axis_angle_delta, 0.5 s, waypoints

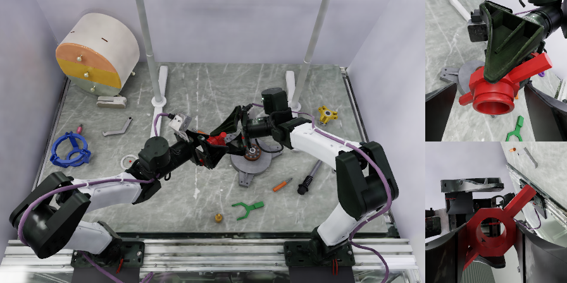R 278 -5 189, 3 94 -35, -39 -31 -87, 57. L 274 6 188, 63 -78 -2, -68 -57 47, 90. Camera -175 42 954, 51 -4 -86, -1 -100 4

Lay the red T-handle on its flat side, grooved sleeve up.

right position: 0.0 0.0 0.0; rotation: -0.40 0.92 0.02 0.1; gripper: 1.6
left position: 0.0 -0.1 0.8; rotation: -0.68 -0.74 0.00 1.4; gripper: 6.8
